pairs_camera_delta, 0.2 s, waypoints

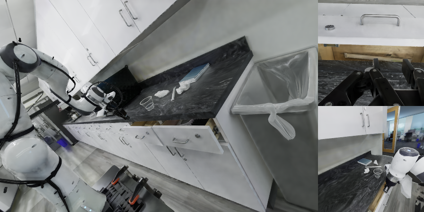R -232 86 1099, 67 61 42, -60 12 79, 41. Camera 324, -53 -79 -31

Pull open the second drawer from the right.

position x=+13 y=+10 z=+28 rotation rx=+0.8 ry=+0.1 rz=+0.1 grip=-1
